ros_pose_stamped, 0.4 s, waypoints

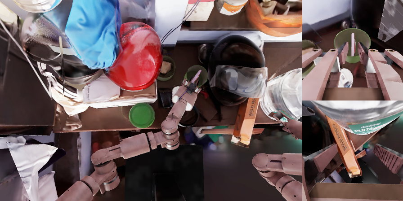R 394 -444 135, 32 0 -95, -64 -74 -21, 81. L 579 -99 95, 67 -42 -62, -54 -84 -1, 24. Camera 349 100 947, 15 0 -99, 2 -100 0
right_pose: {position: {x: 0.3939, y: -0.4441, z: 0.1351}, orientation: {x: -0.920, y: 0.358, z: -0.151, w: 0.057}}
right_gripper: {position: 0.0814}
left_pose: {position: {x: 0.5795, y: -0.0989, z: 0.0948}, orientation: {x: 0.862, y: -0.256, z: 0.421, w: 0.118}}
left_gripper: {position: 0.0241}

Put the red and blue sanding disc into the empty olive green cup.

right_pose: {position: {x: 0.3939, y: -0.4442, z: 0.1353}, orientation: {x: -0.920, y: 0.358, z: -0.151, w: 0.057}}
left_pose: {position: {x: 0.5450, y: -0.0773, z: 0.1542}, orientation: {x: 0.863, y: -0.254, z: 0.421, w: 0.117}}
left_gripper: {position: 0.0249}
